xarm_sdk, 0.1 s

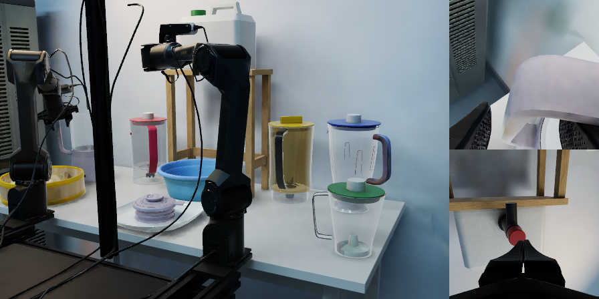R 310 12 436, 96 28 0, -28 96 1, 0. L 345 556 211, 57 48 -67, 75 -64 18, 42. Camera -817 -725 421, 87 46 -18, 47 -88 -1
right.set_servo_cartesian([310.5, 12.4, 436.4, 118.6, 89.5, 134.7])
right.set_gripper_position(0)
left.set_servo_cartesian([344.9, 556.3, 210.6, 165.0, -46.0, 60.7])
left.set_gripper_position(363)

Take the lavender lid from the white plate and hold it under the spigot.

left.set_servo_cartesian([325.0, 538.0, 221.4, 168.9, -44.8, 56.1])
left.set_gripper_position(378)
